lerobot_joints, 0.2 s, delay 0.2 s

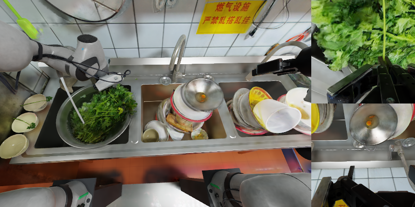R joints -1 -64 -8 -159 -4 127 -5, 353 -404 634, 51 2 -86, -1 100 1, 88. L joints 8 19 -21 -126 20 142 -64, 541 250 305, 1 9 -100, -59 80 6, 5. Camera 74 -3 937, 50 -6 -87, -6 -100 3
{"right_j1.pos": -0.8, "right_j2.pos": -63.9, "right_j3.pos": -7.5, "right_j4.pos": -159.0, "right_j5.pos": -3.7, "right_j6.pos": 126.5, "right_j7.pos": -4.7, "right_grip.pos": 100, "left_j1.pos": 8.1, "left_j2.pos": 18.7, "left_j3.pos": -20.8, "left_j4.pos": -126.0, "left_j5.pos": 19.9, "left_j6.pos": 142.3, "left_j7.pos": -64.1, "left_grip.pos": 6}

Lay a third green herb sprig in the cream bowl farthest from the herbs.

{"right_j1.pos": -0.8, "right_j2.pos": -63.9, "right_j3.pos": -7.5, "right_j4.pos": -159.0, "right_j5.pos": -3.7, "right_j6.pos": 126.5, "right_j7.pos": -4.7, "right_grip.pos": 100, "left_j1.pos": 8.3, "left_j2.pos": 18.8, "left_j3.pos": -21.0, "left_j4.pos": -126.2, "left_j5.pos": 19.9, "left_j6.pos": 142.9, "left_j7.pos": -63.8, "left_grip.pos": 6}
